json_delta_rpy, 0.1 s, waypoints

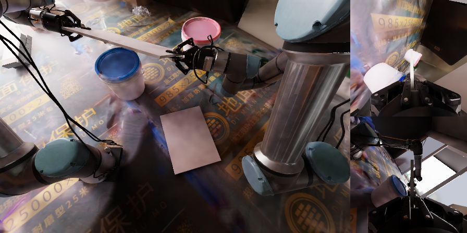R 386 75 269, 24 97 -1, 54 -12 83, 12. L 588 479 233, -2 -97 -25, 52 -23 82, 11. Camera -64 32 651, 43 3 -90, 2 -100 -2

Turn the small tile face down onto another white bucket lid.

{"right": {"position": {"x": 12.6, "y": -13.1, "z": 13.7}, "rotation": {"roll": 2.5, "pitch": 7.7, "yaw": -1.4}, "grip": 0.00}, "left": {"position": {"x": 18.9, "y": -15.3, "z": 2.6}, "rotation": {"roll": 2.6, "pitch": 7.8, "yaw": -0.3}, "grip": 0.01}}
